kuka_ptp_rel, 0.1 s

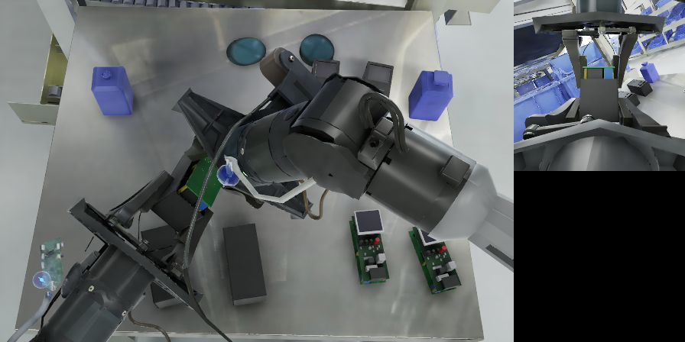R joints 57 93 -87 2 58 88, 232 57 200, 27 45 -85, 47 71 52, 34. L joints -79 62 -8 -55 -63 -116, 199 94 179, 84 -55 -1, -47 -71 -53, 40. Camera -4 20 712, 41 -1 -91, 1 -100 2

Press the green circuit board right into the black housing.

R: GRIP(0.0)
L: PTP_REL {A1 0.03, A2 0.05, A3 0.02, A4 0.05, A5 -0.03, A6 -0.08}
L: GRIP(0.0)
